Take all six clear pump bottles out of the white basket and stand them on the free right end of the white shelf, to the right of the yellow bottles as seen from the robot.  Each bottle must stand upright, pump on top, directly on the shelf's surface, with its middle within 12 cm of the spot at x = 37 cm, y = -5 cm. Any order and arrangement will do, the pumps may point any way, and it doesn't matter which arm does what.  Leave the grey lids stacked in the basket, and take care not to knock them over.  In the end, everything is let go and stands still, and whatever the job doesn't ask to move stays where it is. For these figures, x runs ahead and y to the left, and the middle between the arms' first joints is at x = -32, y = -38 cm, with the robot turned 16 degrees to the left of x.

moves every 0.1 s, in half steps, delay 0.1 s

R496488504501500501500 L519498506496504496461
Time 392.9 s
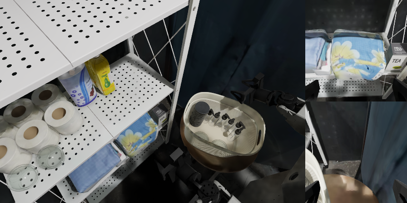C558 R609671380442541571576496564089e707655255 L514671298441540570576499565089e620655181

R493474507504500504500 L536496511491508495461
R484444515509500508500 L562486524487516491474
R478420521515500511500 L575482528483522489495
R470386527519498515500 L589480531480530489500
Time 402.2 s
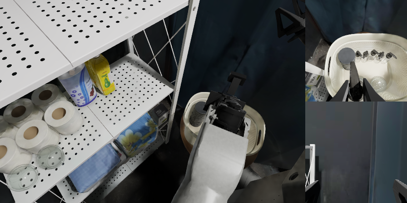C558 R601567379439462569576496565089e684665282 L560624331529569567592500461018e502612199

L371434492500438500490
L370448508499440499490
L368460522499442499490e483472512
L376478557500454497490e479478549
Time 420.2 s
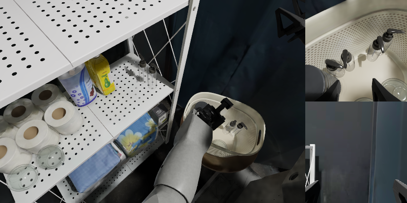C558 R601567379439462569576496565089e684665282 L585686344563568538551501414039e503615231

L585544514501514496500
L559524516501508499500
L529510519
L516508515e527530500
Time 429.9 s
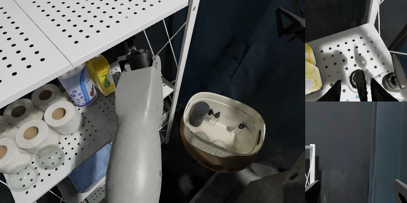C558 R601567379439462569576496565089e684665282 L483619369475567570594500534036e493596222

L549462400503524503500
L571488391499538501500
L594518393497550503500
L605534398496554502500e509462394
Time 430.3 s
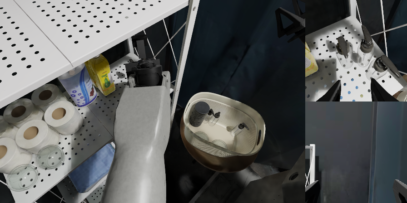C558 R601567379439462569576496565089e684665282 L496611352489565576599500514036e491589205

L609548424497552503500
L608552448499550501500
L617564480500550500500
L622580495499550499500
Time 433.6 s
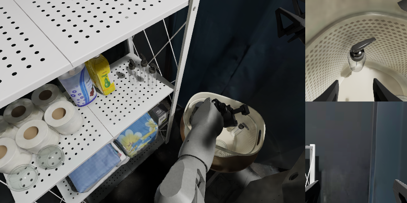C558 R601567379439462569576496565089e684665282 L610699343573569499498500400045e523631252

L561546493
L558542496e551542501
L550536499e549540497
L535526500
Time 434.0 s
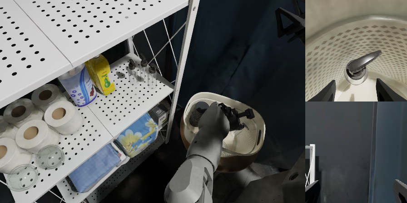C558 R601567379439462569576496565089e684665282 L620707343572569499497501400049e529636253

L521518501
L510510504
L504506504
hold
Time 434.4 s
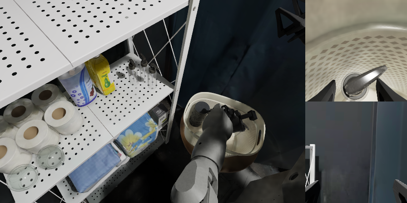C558 R601567379439462569576496565089e684665282 L624711342573568498497499400049e534640253

Le507508493
Le505506494
hold
hold
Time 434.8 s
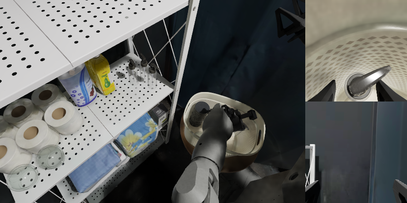C558 R601567379439462569576496565089e684665282 L624711343573568499498500400049e535641253

hold
L497498503
L499500499500500500460
L498500496500500500460
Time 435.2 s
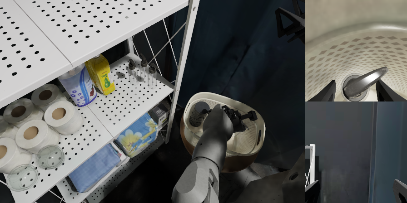C558 R601567379439462569576496565089e684665282 L624711342573569498498500400043e535641253

L498500496500500500464
L497500497500500500474
L497502497500500500474
L497502497500500500475
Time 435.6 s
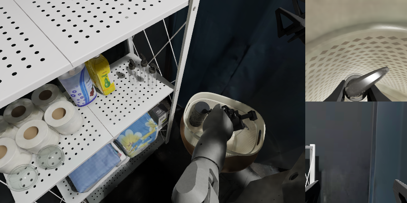C558 R601567379439462569576496565089e684665282 L624711342573568498498500400026e534641253

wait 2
L496488499
L494474500
L490448499
L486426503
L470394500503498500490
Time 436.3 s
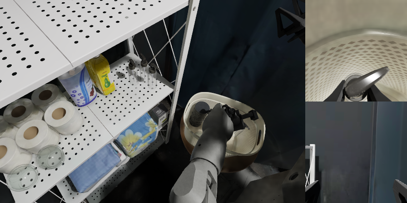C558 R601567379439462569576496565089e684665282 L623706341573569498498499400026e531639251

L453376495503496500490
L425364487501494501490e434460453
L402366488501490501490e431456445
L395370484500488500490
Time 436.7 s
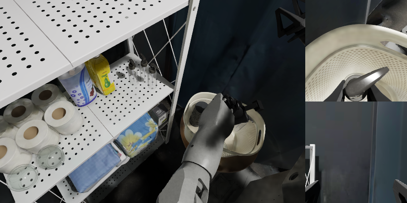C558 R601567379439462569576496565089e684665282 L616685340573568500500500400026e522633247

L393374477499488501490
L390378480500480503490
L388380483501474501490
L383398479501466501490e457460408
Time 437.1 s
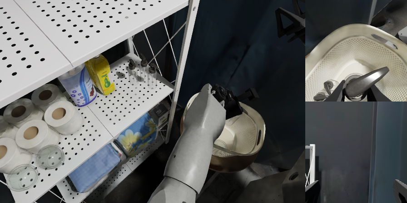C558 R601567379439462569576496565089e684665282 L596659337573568507510500401026e509623236

L382416478499460501490e468466399
L386436473499452499490
L390450469497448500490
L387458469497442500490
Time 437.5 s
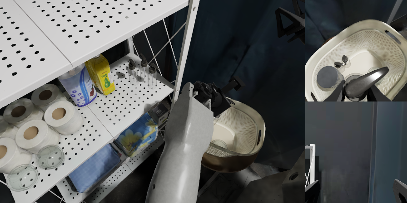C558 R601567379439462569576496565089e684665282 L569638335566568531542501409026e502614215

L386462470497440500490
L386466473497440500490
L393472472496442499490
L396470471497440497490
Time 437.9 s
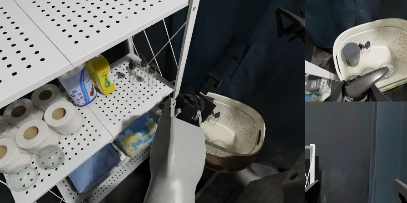C558 R601567379439462569576496565089e684665282 L548629332549568554573502431026e500609198

L396470471499440499490
L396472471497440497490
L396472471497442497490e507478452
L393474483497442497490e492460468
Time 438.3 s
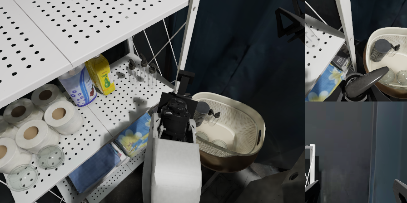C558 R601567379439462569576496565089e684665282 L522619327518568571597501474026e503607184

L385466492497442500490
L369468526500444503490
L369476556503448500490
L382500592504462498490e481528603
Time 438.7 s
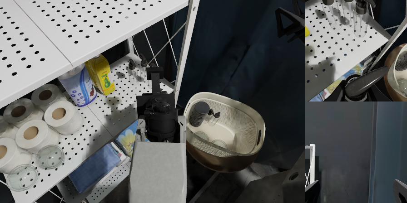C558 R601567379439462569576496565089e684665282 L503615326493569572600501508026e502603182

L405514617504474496490e485532625
L413518627503482500490e485524631
L420512630504486501490e490516632
L436506607506490503490
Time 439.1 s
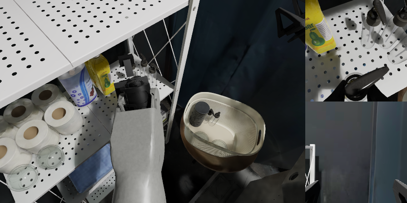C558 R601567379439462569576496565089e684665282 L481621346478570568595501530026e499608203

L456500582506494500490
L481506547e489480539
L488514530e485470519
L488510510500498500490
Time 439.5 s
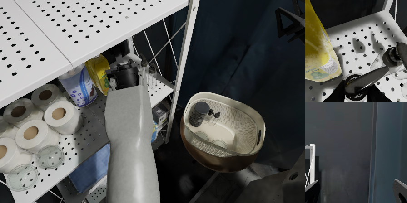C558 R601567379439462569576496565089e684665282 L473625360475569568594501534026e498608217

L482500502
L490506499e487472493
L497506500e484464491
L496496499
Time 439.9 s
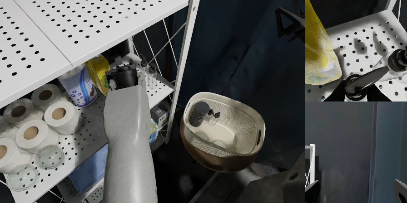C558 R601567379439462569576496565089e684665282 L472626361474568569594500535026e496604217

L496496499
hold
hold
L503500503
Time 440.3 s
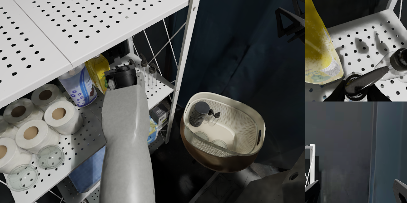C558 R601567379439462569576496565089e684665282 L471626360474568568594501535026e495602216

hold
L500500500500500500522
L499500499500498500522
L508490486500500500520
L516480468e487464464
L532472437e486452430
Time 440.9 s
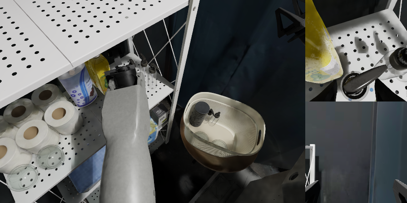C558 R601567379439462569576496565089e684665282 L472626359475569568594500535046e494600214

L529456413502502504500
L557466394503510503500
L588500385499518501500
L625538398494530497500
